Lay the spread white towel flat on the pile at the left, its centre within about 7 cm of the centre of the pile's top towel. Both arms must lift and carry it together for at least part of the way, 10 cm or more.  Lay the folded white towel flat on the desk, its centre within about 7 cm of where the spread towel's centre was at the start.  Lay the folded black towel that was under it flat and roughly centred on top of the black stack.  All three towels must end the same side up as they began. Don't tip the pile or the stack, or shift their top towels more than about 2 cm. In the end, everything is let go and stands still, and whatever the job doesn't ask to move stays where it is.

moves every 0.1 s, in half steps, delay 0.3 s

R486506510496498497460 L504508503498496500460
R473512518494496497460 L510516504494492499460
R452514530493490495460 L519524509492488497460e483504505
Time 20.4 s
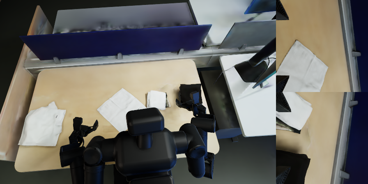C562 R581771383473559576594499534108e587757262 L414771341511559580599501486109e439734214

R445520537489490492460 L520528512492486497460e478506508
R440518540489488492473 L523530508490486496471
R438516540489488494483 L525530510491486494481
R440518540489488492493 L526528515493486495491e495532528
R438518542491488492500 L524528514493484495500e495532530
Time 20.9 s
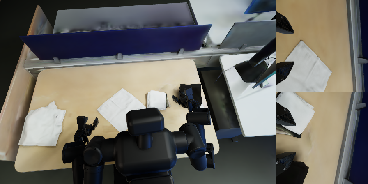C562 R570776390472567568592498540051e591758274 L416779342502565576600499499053e437737216

R458510529495492495500 L517518509494490497500
R459514527494492497500 L516518511494490497500
R475510518493496495500e562460555 L511514506496492497500e491514515
R464512522489496494500e577442584 L518514511497492495500e492518521
R466508535488496490500e565436607 L511532504490486498500
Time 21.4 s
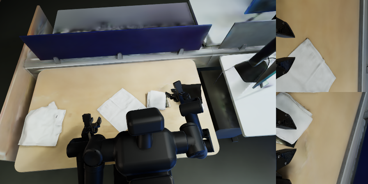C562 R558780398470573562588496548045e595757292 L420786344494571570599496512045e438744223

R468502531489496492500e546444595 L514520511494490497500
R457506535488494490500e521452601 L518518513495490495500
R448514540488490490500e495460601 L516528511490484496500e520532540
R441520538487488492500 L526532515491484494500e525532543
R462512522493494495500 L513522508494492497500
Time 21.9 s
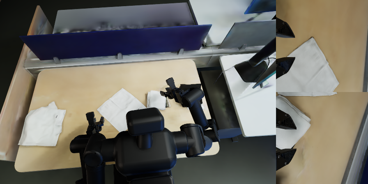C562 R548784403471579553585496552045e601750307 L423791346489575565598495521045e442751230

R456512511495494495500 L518520511495490495500
R442522504491492492500e475482550 L517528509492484497500
R427528502487488494500 L524532514493484495500e505514527
R457516505493492495500 L515522507493490495500
R455514500495494495500 L511520506492490497500
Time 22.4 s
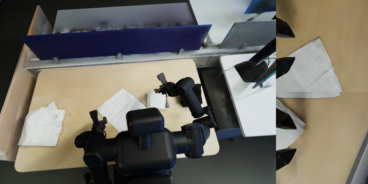C562 R535789408472585544581496559045e596745324 L428798348484580558594494534045e447757238

R443524498491494494500e465484541 L511522508492486497500e495510519
R426528493489490494500e451482546 L519530509491484494500
R455516500493492495500 L511520506492490497500
R454516498493492495500 L513516506495490495500e493506515
R445524499491492492500 L509520506492486497500e491506517
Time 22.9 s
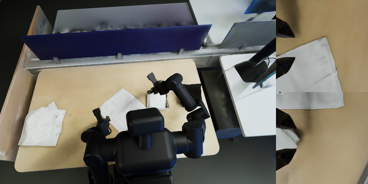C562 R521795408474590535577497564045e587741334 L431804349479585549588495547045e449760243

R426528493489490494500e448474542 L511526504489484496500
R452518496492494497500e476472532 L511514506492490497500
R464522500497496495500 L511514508494490497500e488504512
R454536498497496495500 L509520506492486497500e485506514
R437542489494494497500 L513524504489486496500
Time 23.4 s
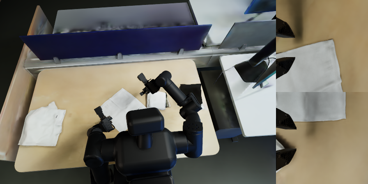C562 R508800407475593526572499569045e576737342 L433809350477588541583496556045e449762248

R461526491496496497500e474480520 L511514504492490497500
R469524493e483478517 L511512508497490495500e480502509
R478530500499500496500 L506514503494490497500e468502507
R473530493 L506514501494492499500
R472522495 L508510503496494499500
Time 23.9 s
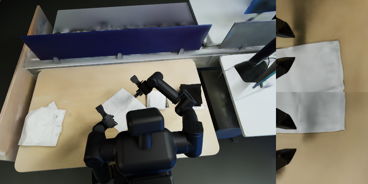C562 R497808406477594524570499571045e569734346 L435813351476592532575497566045e449763252

R478518496500498500500e486486510 L506510501496494499500e474500508
R483516495e490482512 L504508503496494497500e461498505
R498510502 L502504500
R498508500 L502502502
R494508499498500498500 L502504500498498500500e471498503
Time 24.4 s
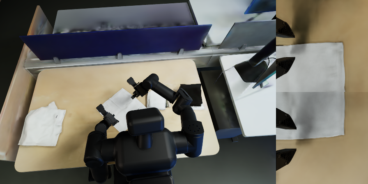C562 R491814404477595522570500572045e564732348 L436816351475593526570499571045e444763254

R490508498 L502504500e481498505
R490506498 L502504500498498502500
R490508496e497488508 L504504501
R492508497e497486508 L500502502498496498500
R502506502 L496502501e541506511
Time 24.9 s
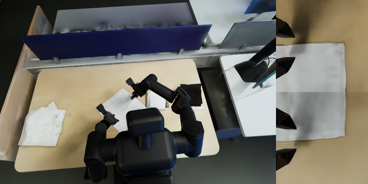C562 R490815404479595522570499572045e562731349 L437817351475593525570500572045e441763255

R503504505
hold
hold
hold
hold
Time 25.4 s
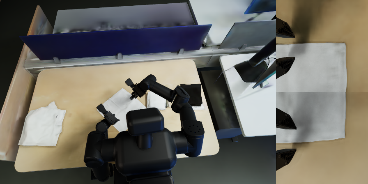C562 R489817404479595522570499572045e562730350 L436817352475594524568500573045e448764256

hold
hold
hold
hold
R498504500 L500504500
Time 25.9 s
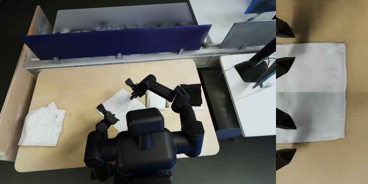C562 R488817404479595522570499572045e561730350 L437817352475594524568500573045e447764256

R498508500 L500508500
R498510500498498500500 L502510500
R500506498 L502506500e456496498
R500506502 L502506500e444496496
R498508502 L499510496
R498510500 L505512497
R500506500 L503508496e461494501
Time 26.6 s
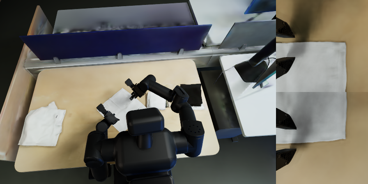C562 R488818404478595521569500572045e560729350 L436819353475594524568499573045e443764256

R502508498 L501508496e451492502
R500510498 L499512496
R500500500 L500500500500500500500
R500500500 L500500500
L500500498
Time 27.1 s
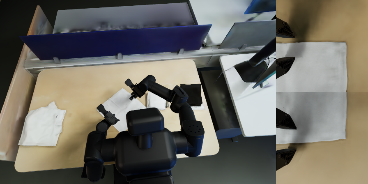C562 R487820405478595521569500572045e560729350 L436820353475594525568499573045e436763255

L500498498
L500496498
L500496498
hold
hold
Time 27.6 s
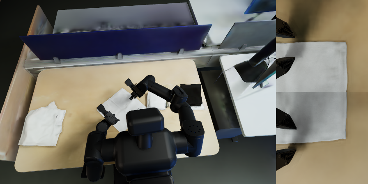C562 R487820405478595521569500572045e559729350 L436820353475594525568499573045e435763256

hold
R500502500500500500460 L498502498500500500460
R500504500500500500460 L500504498500500500460
R506504503502500500466 L498504498500500500465
R513506504502502498485 L499506494498500502483e480496501
R509508497500500498492 L503506494498502500491e482496501
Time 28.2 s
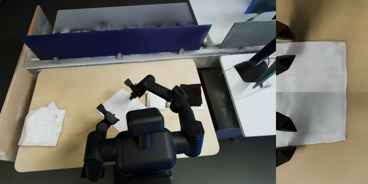C562 R485819404477595520568501573016e559729350 L436819353475593525568498573017e435762256

R507506497498500498492 L503506494498502500491
R507506497498500498492 L503506496498500500491
R508504499 L503506496
R506504499 L501504496
R506504499 L501504496
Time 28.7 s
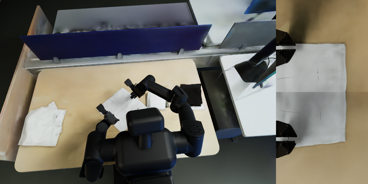C562 R486819405477595521569500573009e559729350 L436819353475593525568499573009e433762256

R506504499 L503504496
R505490497498500502492 L506490501503500496491
R505476497495500503492 L510476504507500493491
R498448498493500507492 L518448515516500489491
R488420500490500512492 L522424528525500486491e467486482
R482402499489500516492 L519408530529500483491e457480476
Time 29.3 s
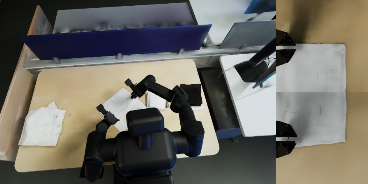C562 R488819404477596519569502573009e560728351 L437818353477594527568496573009e432761254

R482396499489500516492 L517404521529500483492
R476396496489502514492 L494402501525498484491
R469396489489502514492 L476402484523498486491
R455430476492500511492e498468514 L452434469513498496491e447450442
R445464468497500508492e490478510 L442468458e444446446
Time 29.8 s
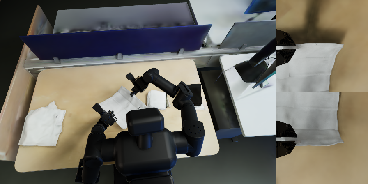C562 R485797401467594508568518571009e563723353 L442796358491588547565469570009e427757247

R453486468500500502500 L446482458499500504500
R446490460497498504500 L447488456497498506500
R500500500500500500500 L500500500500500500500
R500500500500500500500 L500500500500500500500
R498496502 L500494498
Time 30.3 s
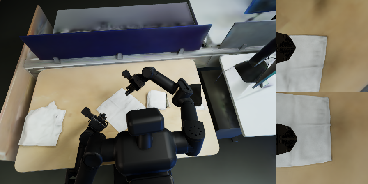C562 R473788393461592503567525570000e562719355 L429786349491585552563465569000e419748236

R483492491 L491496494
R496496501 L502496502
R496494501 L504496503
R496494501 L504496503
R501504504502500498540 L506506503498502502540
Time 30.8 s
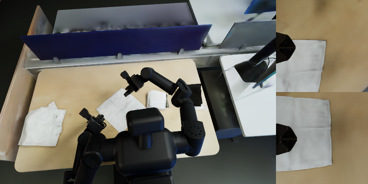C562 R473788393462592503567525570000e561720355 L428787348491585551563465569000e418746235

R508514510505500497540 L509516506493502503540
R521536518509500493536 L513538508486502510537
R531552522512502490518 L516552513482502513519
R522536512507502493507e512496502 L518534511487504506507e476512543
R520538512507500493500e510494502 L516536513489504506500e476510545
R532546524512500488500 L512550510484504511500
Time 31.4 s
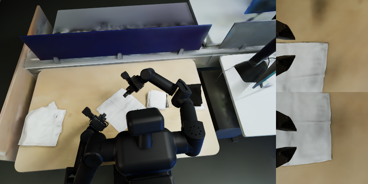C562 R477794397466594510569517571041e562720355 L430794349486589543566476571041e417749240

R531546520510500490500 L518548511484504509500
R522540512507500493500 L514538511489502506500
R518536511505502495500 L511536508489502504500
R515532507505500495500 L509530506491502505500e421470555
R513524506 L503524505493502507500
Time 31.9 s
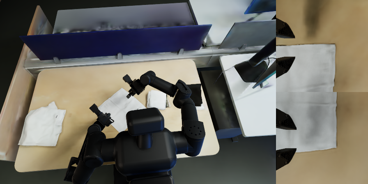C562 R483804401473595517570507571043e563722354 L433804351480592532569490572043e413753252

R508518503503500496500 L508520503495502505500
R507516505 L504516503495502503500
R507514505 L502512502
R506510503502500498500 L500510502497500504500
R504510503 L502510500e479486527
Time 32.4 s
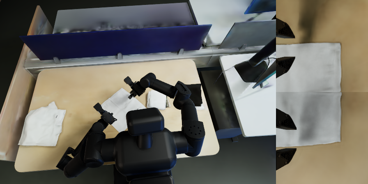C562 R486810403477595521570502571043e563723353 L435811352477594527570496572043e403749262

R504510501 L502510502497502504500
R504510503 L502510500
R504508503500502498500 L500508502498500502500
R504504503 L500504500
hold
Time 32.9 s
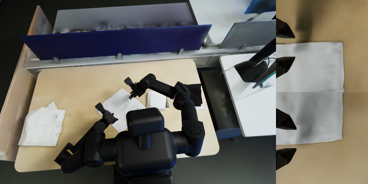C562 R487812404477595522570501571043e563724353 L435813352476594525570499571043e400747267

hold
hold
hold
R500504500 L498504500
R500508500 L498508498
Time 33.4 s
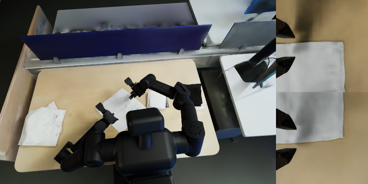C562 R487813404478595522571500571043e563724353 L435814352475594524570500572043e399747268

R500512498500498500500 L500510498
R500508498 L500508498
R500508500 L501508496498498500500e492494509
R500510500 L503510496e492494511
R500510500500498500500 L500510498
R500508498 L500508498
R500508500 L498508498500498500500
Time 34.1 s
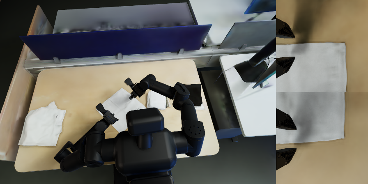C562 R487815404478595522570500571043e562725352 L435816352475594523569500572043e399747269

R500510502 L500510498
R500512500500498500500 L503512496
R502510498 L503510496e495496507
R502508498 L501510496e492494509
R500510500 L500510500500498500500
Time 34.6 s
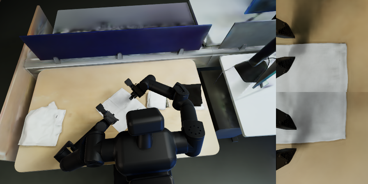C562 R487818404478595521569500572043e562725352 L435818352475594523569500573043e399746269

R500510500 L500510500
R500510498 L502510500
R500512500 L500510500
R500500500 L500500500
R500500500 L500500500
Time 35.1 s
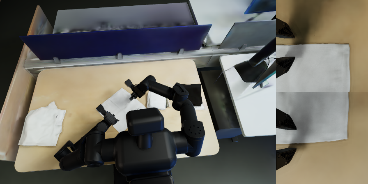C562 R487819404478595522569500572043e561726352 L436820351475594523568500573043e398746270

L500500500
hold
hold
hold
R500502500500500500460 L500500500500500500460
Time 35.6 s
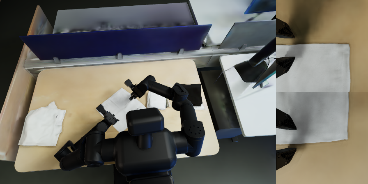C562 R487820404478595521569500572043e561726352 L436820351475594523568500574043e398746270

R500502500500500500460 L500500500500500500460
R506502503502500500467 L499502496500500500466
R513504504502502498486 L497506493498500502485
R510506500500500498492 L501504494498500500492
R508504501500500498492 L501504494498500500492
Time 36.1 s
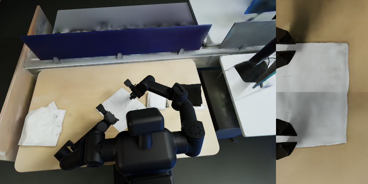C562 R485819404476595521569501573009e561726352 L435819352475594524568499574009e398746270

R508504501500500498492 L501504494500500500492
R508504501 L501504496
R508504501 L501502494
R508504501 L501502494
R506502501 L501502496
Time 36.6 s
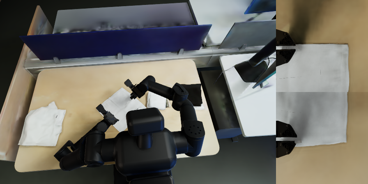C562 R486819404476595522568501573009e561726352 L435819352475594524568499574009e398746270

R506488501498502500492 L504490499
R504474499495502503492 L508474503
R498444502492500509492 L517444519
R491418505490500512492 L523422532
R479398503489500516492 L512398537504504503492e426360670
R476390498489502516492 L505384531503504505492e448348651
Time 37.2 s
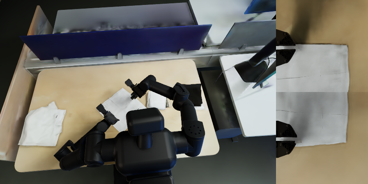C562 R488816402476595517569504572009e563724353 L438816351476595522567500574009e395741276

R467390492489504516492 L479376515503504505492e451356587
R458394485491504517492 L457370501503504505492e449366524
R448430475494504513492 L439406491506506503491e452398459
R441466465497506508492 L438454483504508501492
R437484455497504506492 L440482471500506500492
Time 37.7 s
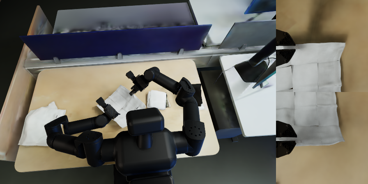C562 R483792399465593507569521569009e566718355 L437793354475594522569501573009e383718296

R433488452497504508492 L440484473502506500492
R435490454497506508492 L438488473502508500492
R433494452497506508492 L436490473502506500492
R453494466497502506492 L458490485
R453494466497502506492 L458490483502504500492
